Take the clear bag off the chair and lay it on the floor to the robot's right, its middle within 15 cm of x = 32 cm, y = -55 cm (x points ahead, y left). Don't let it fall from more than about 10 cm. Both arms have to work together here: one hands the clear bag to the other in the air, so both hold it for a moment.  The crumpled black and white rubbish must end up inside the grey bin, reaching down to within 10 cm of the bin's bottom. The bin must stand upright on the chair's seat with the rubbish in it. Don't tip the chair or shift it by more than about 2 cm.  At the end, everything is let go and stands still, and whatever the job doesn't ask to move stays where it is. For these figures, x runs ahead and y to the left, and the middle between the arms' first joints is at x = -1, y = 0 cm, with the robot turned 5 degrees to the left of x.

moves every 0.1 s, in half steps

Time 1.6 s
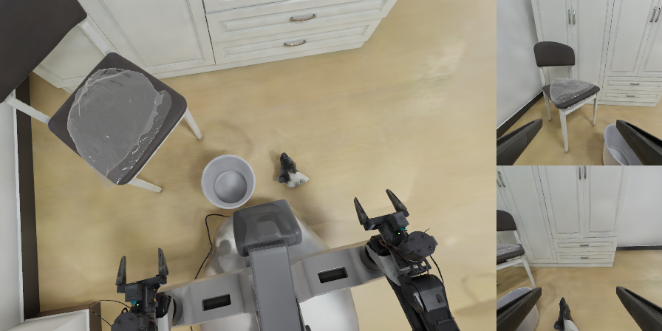C579 R589700264477539589597504523095 L428696225479534592597499523094

L495494521493504511500
L488488542487508520500
L479500571477512529500
L478512591468518538500
L476534601463526543495
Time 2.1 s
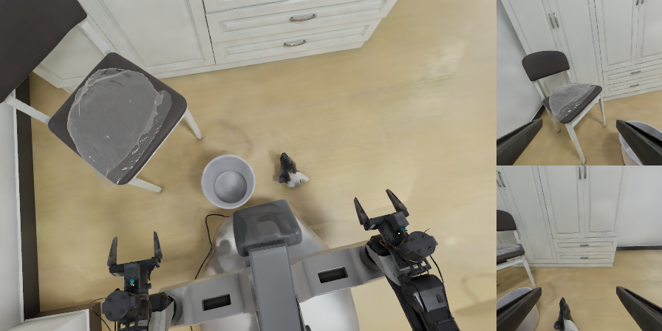C579 R589700264477539589597504523095 L426691239481536591596526509094

L471550604460528546495
L446560596465524551493
L443566591470532550495
L426568577473532551494
L415568562478530548500
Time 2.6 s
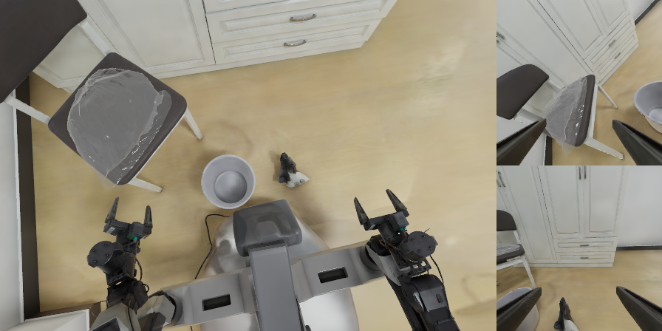C579 R589700264477539589597504523095 L417699260491545589571566474084

L403564543486528542495
L400558530491530539500
L393556518495530540495
L391554509499532539500
L391560501504532536494
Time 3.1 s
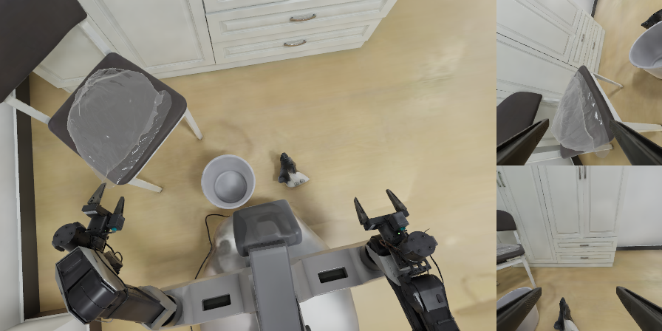C579 R589700264477539589597504523095 L400707268505544590530585457078

L392568497506534534500
L407578492506530528500
L419580493507526522500
L442570492505520515500
L459560492504514509500
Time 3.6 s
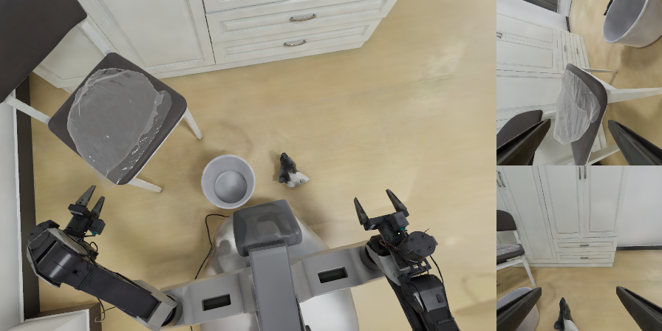C579 R589700264477539589597504523095 L381722269522539589492592462074

L479536493501506502500
L489518495
L495506497
hold
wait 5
L504520519
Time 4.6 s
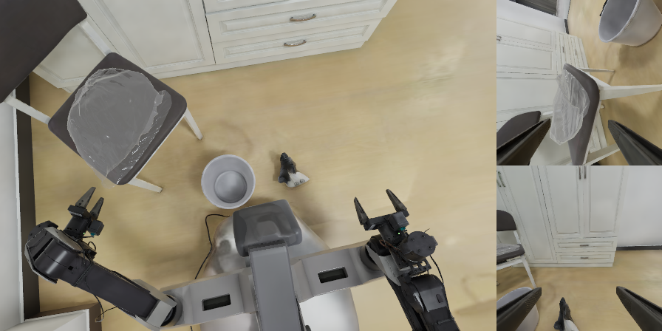C579 R589700264477539589597504523095 L378725268523539589490592463074

L510540537
L519540550
L522532553501504496500
L520514546502504499500
L516506537
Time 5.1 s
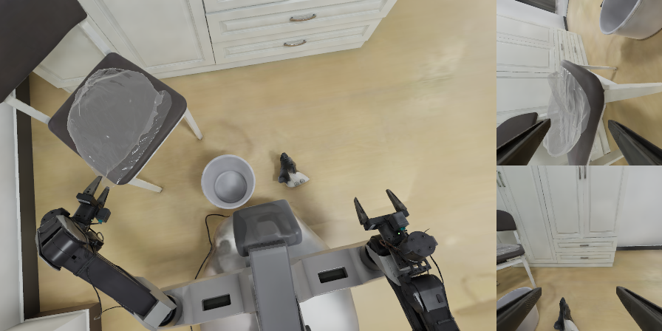C579 R589700264477539589597504523095 L380730278522538590490593464074

L512504519500502498460
L508502508500502498460
L503504503500502498460
L503504503500502498460
L503502503500500498471
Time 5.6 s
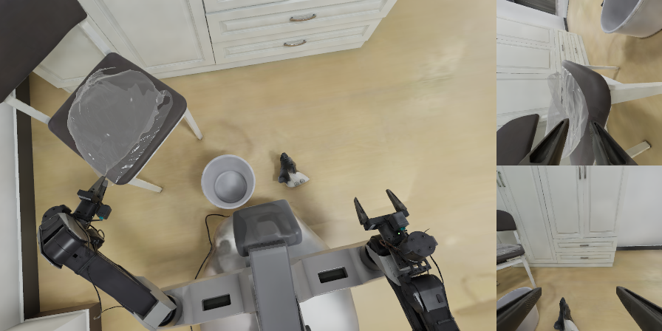C579 R589700264477539589597504523095 L381730280523537590489593465027

L504506499499500498474
L504506499499500498474
L502506499499500498474
L502506499
L502504499
L502504500
L500504500
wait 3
R494488525503496488500 L513476507503504497490
R488474549505490479500 L525450514508508494490
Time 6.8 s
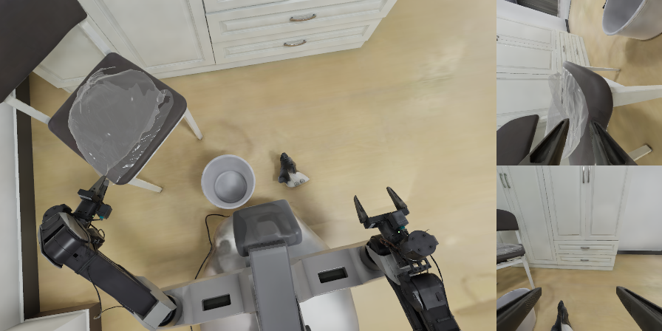C579 R588697267477536591597498525095 L382729281526536590492593465027

R480476584502484464500 L548414524512516493490
R469484606501476453500 L561390531517522496490
R454502616502472449500 L576384535519526498477
R447508627507470444500 L588388535519528498480
R426520622512464441500 L602402537515528495482
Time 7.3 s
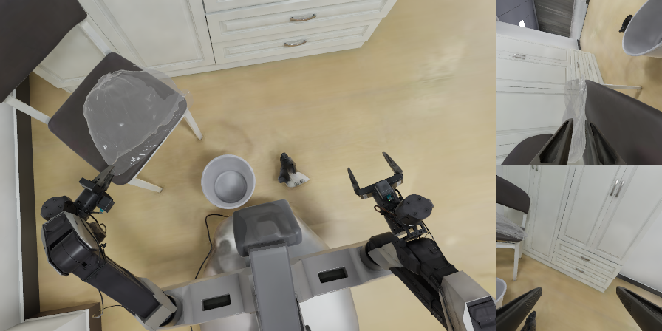C579 R581689289474532591583460538095 L398710288544525586497596473017

R408528618516460440500 L611414537515526495484
R386536607518456441500 L618430540514526493485
R373538595520456443500 L624442542512526493485
R356540577523460446500 L628460543508524492490
R350540559522464452500 L630468543508522492490
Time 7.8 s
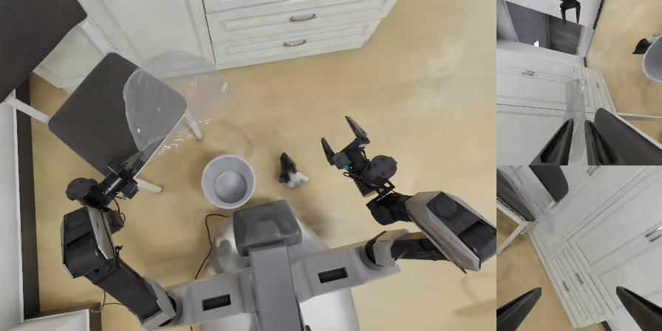C579 R558689311463524590541418539095 L425702297560518578504597475016

R347540540521468456500 L632474540506524493490
R348530534523472456500 L633476536506524493490
R361530524519476461500 L620468531508522492490
R374528519518482467500 L609464524508522492490
R405526512514488475500 L580466517508516494490
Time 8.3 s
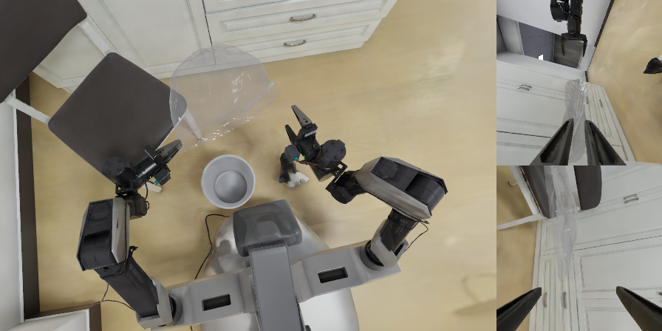C579 R529692321456519588504403523095 L452700304572514567507596473016

R426522507509490481500 L559468512509512496490
R459516500502496490500 L531472507509508498490
R482508498 L511476505508504500490
R493506496 L499480504508500502490
R497504497 L499480504508500502490
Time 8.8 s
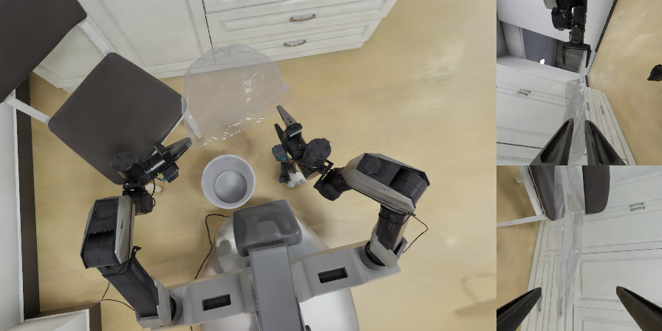C579 R522694321455520587497402521095 L458699305576513564507596472016

R499504498 L499478504510500500490
R498504500 L499478504510500500490
L498486501506500501490
L498492501
L498492501
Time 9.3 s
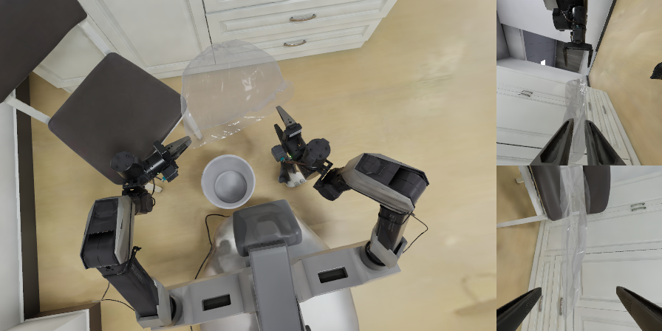C579 R522694321455520587497402521095 L458697305575512565507596474016

L500496500
L500498500
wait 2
R489514520501498504500
R478530542502498509500
R474540558501500506491
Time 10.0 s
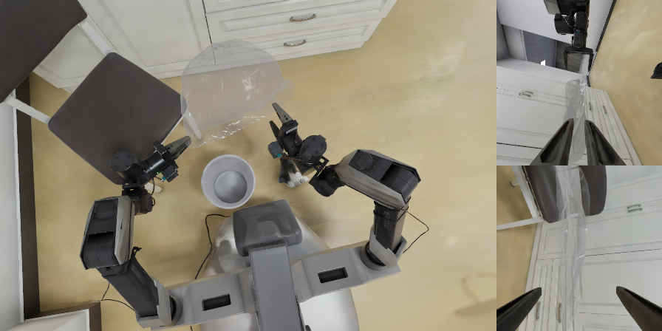C579 R518696325453517586501402520093 L458696305575511565507597475016

R475542562500502502491
R477532562500502500488
R475526562499502498492
R484520550499502498487
R490512535500502500490
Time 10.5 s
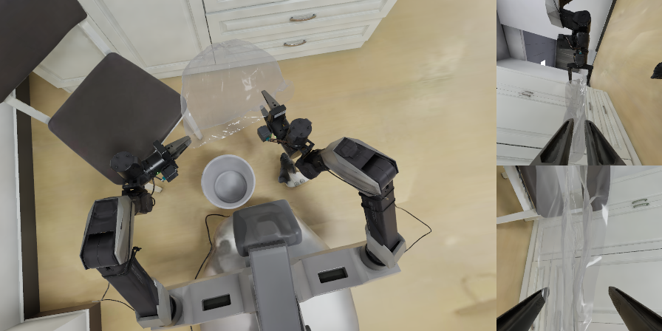C579 R512700338453516587502402519073 L458696305575511565507597475016

R498508518500502500460
R502506509500500500460
R505504505500500500460
R505500505500500500462
R505500505500500500465
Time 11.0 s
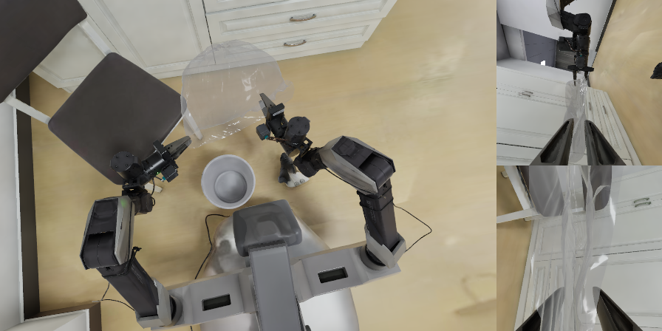C579 R511701339453517587502402520036 L458696305576511565507597475016

R505500505500500500465
R505500503500502500465
R505500503
R503500503
R503500503
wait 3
L500500500500500500540
L500500500500500500540
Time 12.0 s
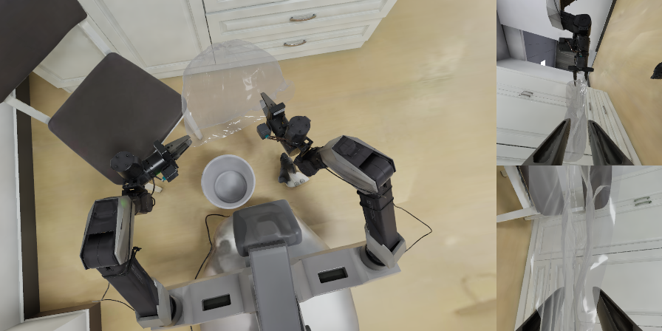C579 R512702340454517587502402520036 L458696305576511564507597475033

L500500500500500500531
R493498494 L500500500500500500512
R493498494
R493498494
R497498497
R497498497
R497498497 L479500483
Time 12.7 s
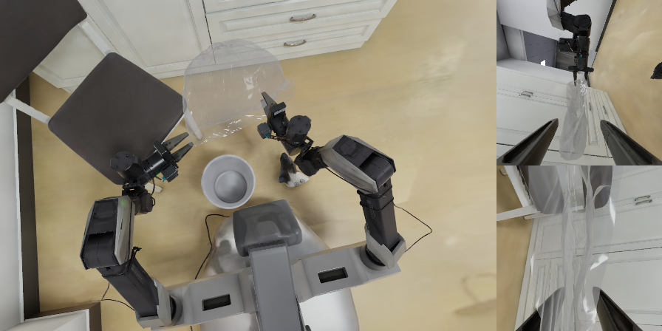C579 R512702340454517587502402520036 L458696305576511564507597475055

L460498468498498500500
R514516501500514498490 L459528472483490494500
R532534504499530496490 L472554481472484487500
R554564496493544494490 L490580489463480483500
R571592488489552493490 L499600494455478481500
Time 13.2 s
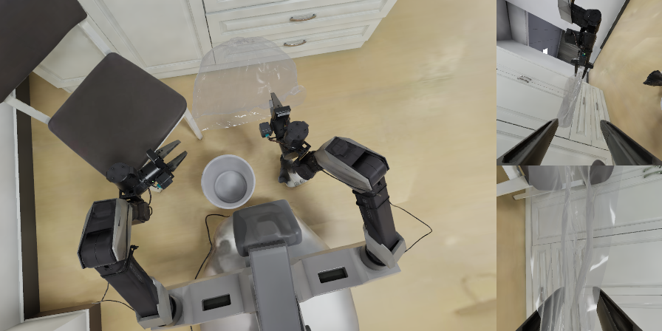C579 R522707341478518596506402519036 L451705301569516570520589460055

R578604482485550494490 L509604496454480479500
R582610476481548495490 L517604496454482479500
R588606474481548495490 L519604496456482479500
R593602473482546496490 L522604495456482479500
R599600472485546494490 L520608492454482479500
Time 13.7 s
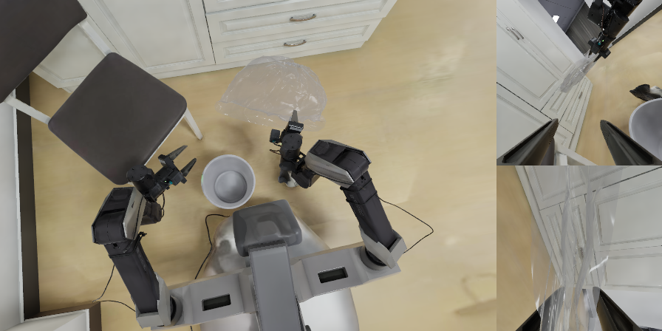C579 R542730335520531593517405528036 L453727301560531574545563437055

R602598471487546495490 L520608492454482477500
R604598467487544493490 L520608494456482477500
R607596466488544491490 L518608494458480480500
R607596464490542491490 L516608494458480480500
R608594462492542492490 L516610492456480479500
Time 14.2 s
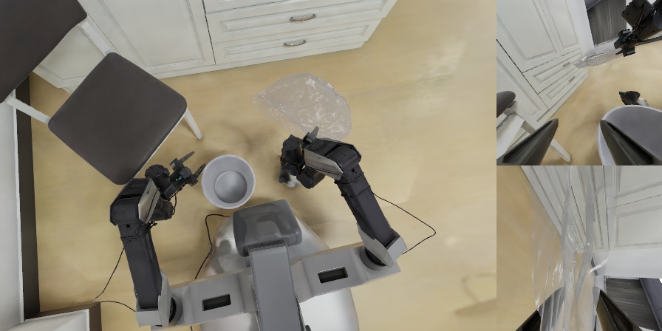C579 R566751326553537576527407526036 L456750301554546571567527431055

R608594460494540490490 L514606493458482480500
R608594460494538490490 L512602495460482480500
R605596457494538492490 L507590496465484483500
R605598455492538490490 L507580496470486487500
R601598454494536492490 L505562495476490490500
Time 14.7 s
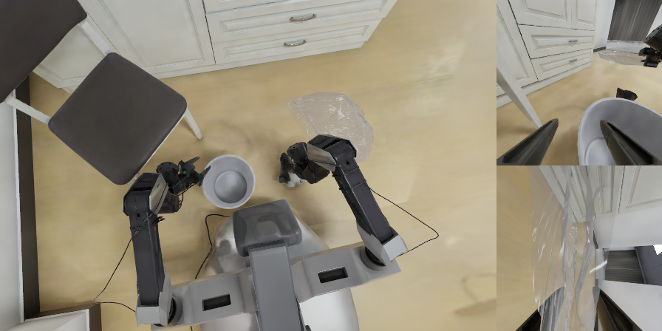C579 R589772316575536555532407517036 L457769301552557564579496439055

R598600451493534494490 L503550495481492491500
R595604447491534496490 L503528497491496496500
R592606444488534497490 L501516494
R587608436488534499490 L501508496
R584608432488536499490 L501506496
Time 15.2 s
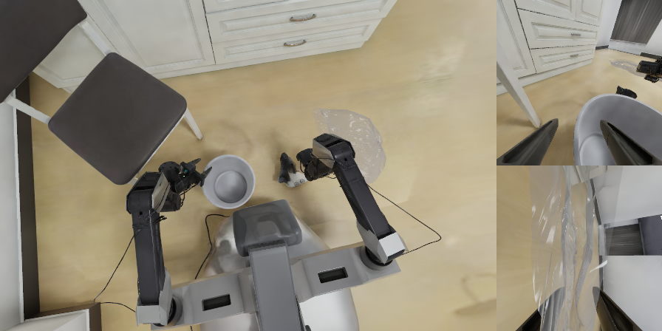C579 R607796305587539530538408510036 L458774301552559562580490441055

R574598429486534499490 L501506496
R566588431487532501490 L501506496
R550566444490524500490 L501504496
R540546454492518498490
R524544469493512511514
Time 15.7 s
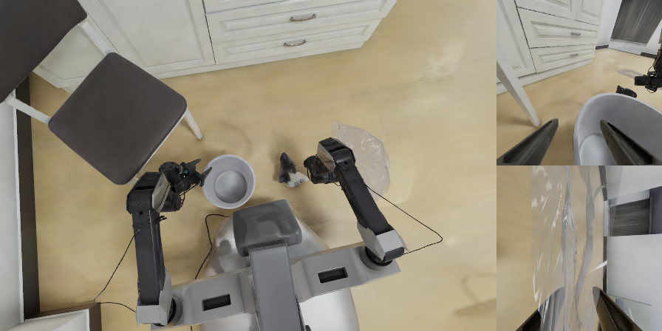C579 R618812293590542509542409508036 L458774301552559561581490442055

R511548480493510521508
R504548491498508526518
R503542495496504524511
R501538496498502526519
R500538500500500527514
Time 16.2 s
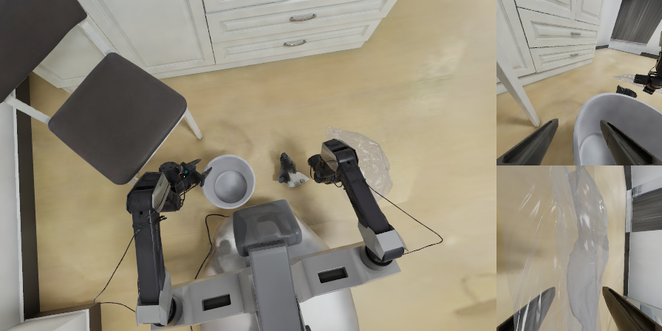C579 R616823293578563505562422509063 L458774301552559561581490442055

R504520499501500515507
R508504500
R507500497
R504500499
R504500499
R504502499
R504500499
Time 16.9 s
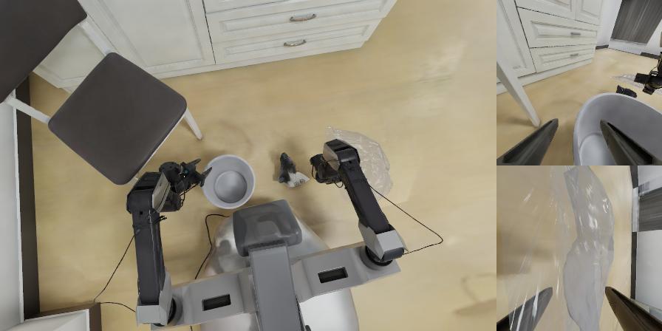C579 R616825293575566506565425509067 L458774301552559561581490442055

R503500497
hold
hold
hold
R490510500499500506527 L506524508500500500495
R478518499499500514527 L511548513500500500495
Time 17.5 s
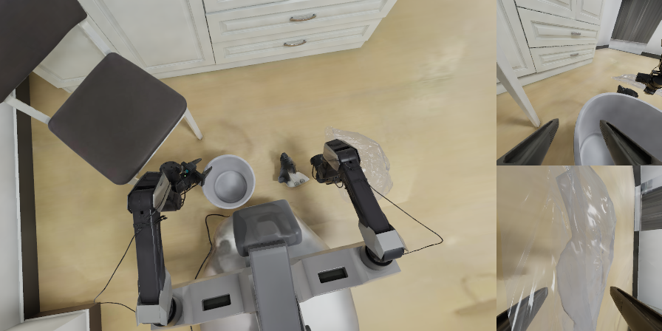C579 R616826292573568504568427509085 L458776302552559562581491442052

R472520497498500516514 L516560512498500500492
R470520497498500516500 L515562506496500499494
R455494506496494516500 L512552503498500500492
R445470516494488515500 L506542499498500500495
R421442530491482520500 L504536499498500500493
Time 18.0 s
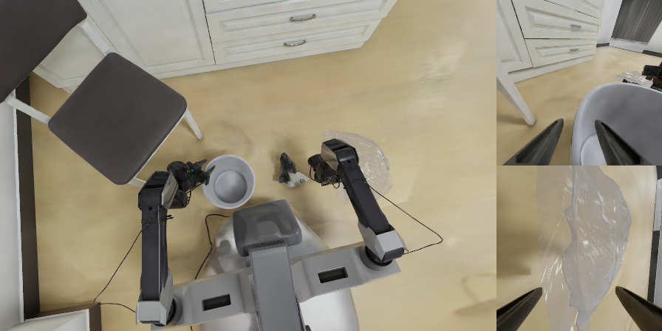C579 R607826291563578502577438515093 L461787304552560561581490442041

R403424547492480527500 L502532500500500500495
R391414552493478529500 L502522500500500500486
R389412552495478530500 L500512498498500500488
R388414547495476532500 L500502502500500500468
R387416545495474532500 L500498502500500500473
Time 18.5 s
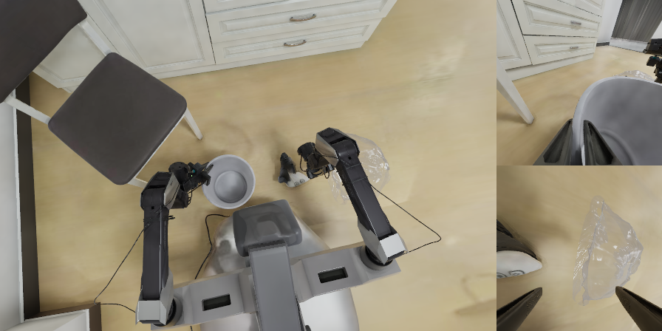C579 R584810299541591502585461535093 L461791304552560561581490442010

R385420543495476532500 L500498502500500500488
R381426542496476534500 L500498502500500498493
R379434543496474534500 L500500502500500498493
R379438543496474532500 L500500502500500500493
R386448537497478530500
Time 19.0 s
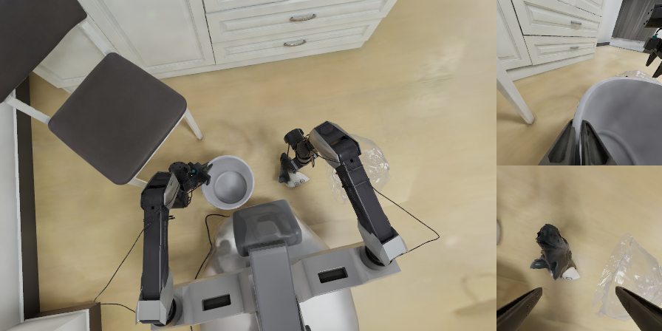C579 R558796307514599500583488554093 L461791304551560561581490442008

R397460529498480526500
R424472519500484518500
R442482511499488514500
R466490504498494508500
R485494503
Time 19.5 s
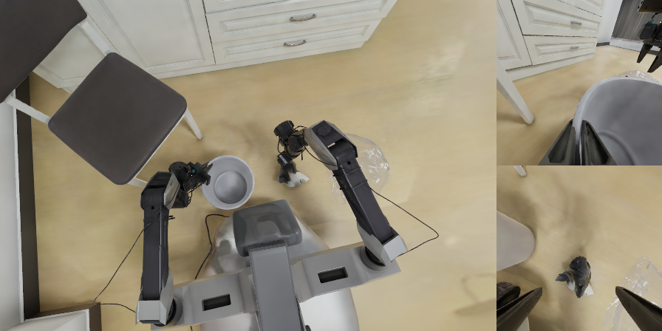C579 R544791311500600500579500561093 L461791304552560561581490442008

R495498497
R495498495
R495498497
R495498497
R497498497
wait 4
R500530498
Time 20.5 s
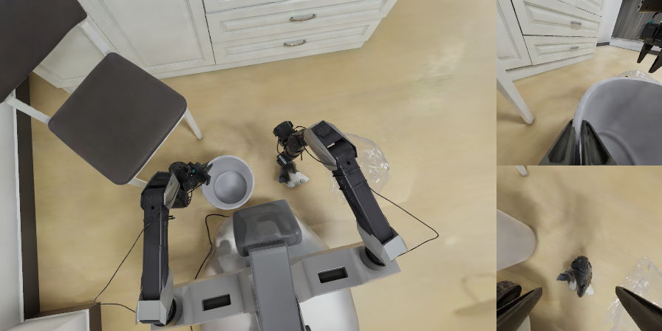C579 R543791311500600500579500562093 L461791304552560561581490442008

R500562498
R504584493
R509594488
R511592490
R512588493
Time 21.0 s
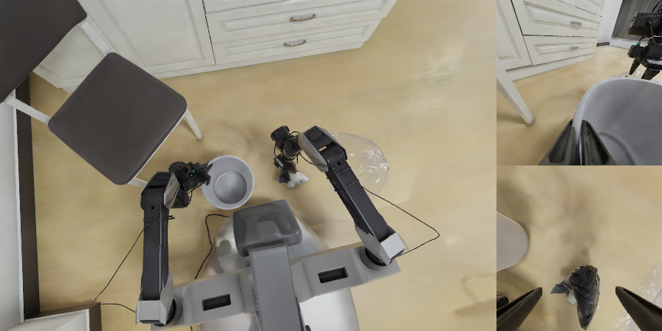C579 R542807311499600501578500563093 L461791304552560561581490442008

R514570493499500498492
R514552493499500498492
R511530496499502498460
R508514502500502500460
R507506504500502500460
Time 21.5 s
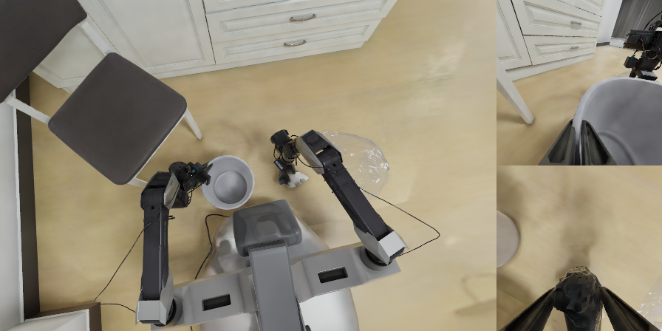C579 R543815310500600500578500563048 L461791304552560561581490442008

R508504502500502500460
R508504502500502498460
R508502502500500498460
R506502501500500500460
R504502501
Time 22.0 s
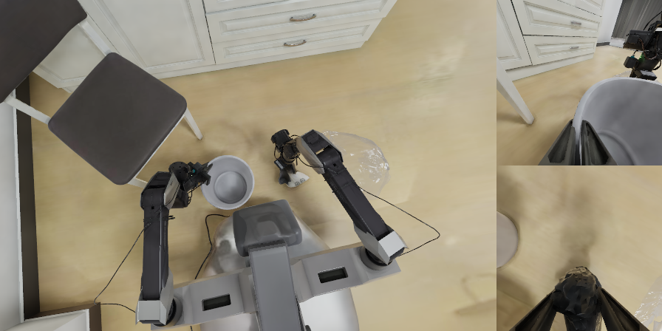C579 R543815310500600500578500562043 L461791304552560561581490442008

hold
hold
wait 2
R497476503501496502490 L500492500
R492450506501492506490 L502484500
R486410515501490513490 L503474503
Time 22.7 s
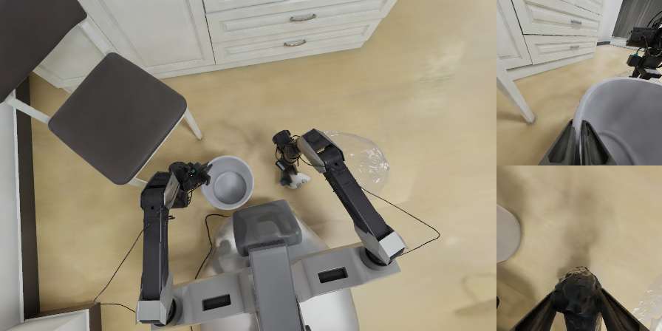C579 R544811309498600498575503566043 L460791304551561561581490442008

R478378532506488518490 L506460508
R476362540510486519490 L509454514
R473360543510488519490 L512454519503498497493
R474360539510488519490 L517462525503496497493
R476362533508488518490 L522470528502496499493
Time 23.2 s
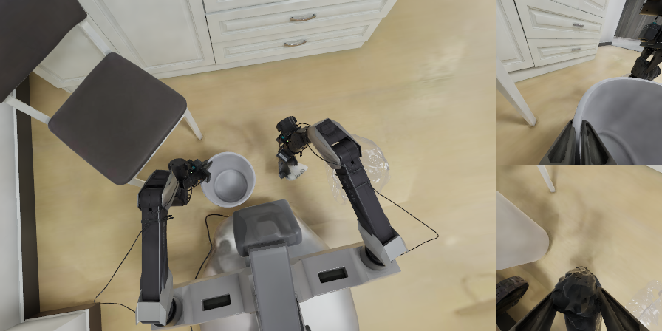C579 R539784314484599500565511575043 L462785306549562561582489444008

R477362529508488518490 L529478534502494499493
R477362529510488519490 L533480541504492499493
R478362524510488519490 L535482543505492497493
R479362520508488518490 L535486541503492497493
R475362517509488521490 L536490539502492499493
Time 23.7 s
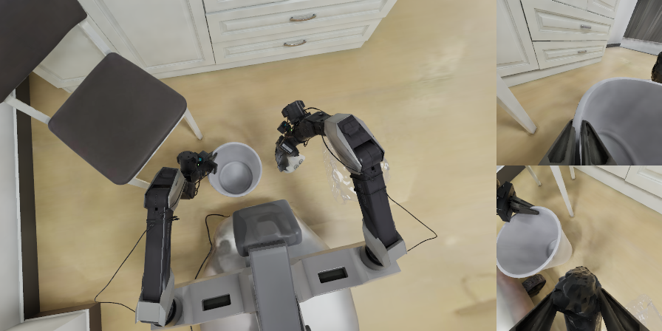C579 R534756317471596500554517582043 L467783315543562566587490452008

R472364514511488523490 L536490539502492499493
R469364509510486525490 L538488540503492497493
R466366506510484527490 L538488540503492497493
R454380503511482529490 L536490539503492497493
R445396499511480531490 L536490539503492497493
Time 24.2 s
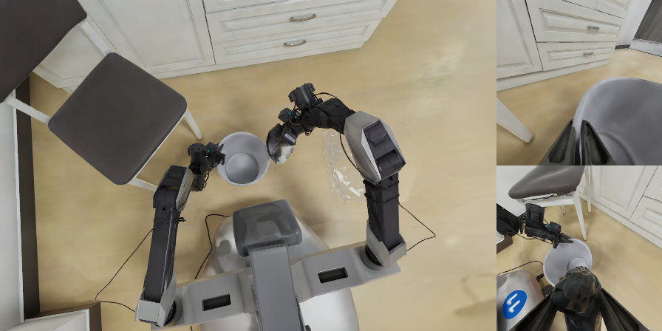C579 R526729319450587501538521590043 L473782324537562569591490460008

R442436494509482531490 L534490537502494499493
R442468494506484526490 L531488534504494499493
R454488493504486519490 L527488527505494497493
R463500491501490513490 L522488520
R479502495501494506490 L516490512
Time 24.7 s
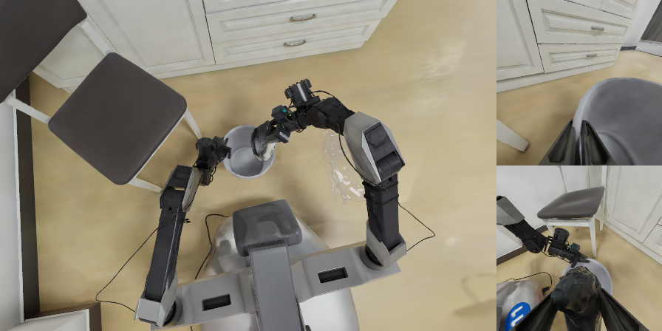C579 R517722319436577499525523594043 L477782329534561571593490464008

R487500495 L508490508
R493496494 L507490506
R493496494 L505488505
R495496495 L504488507
R495496495 L506488508
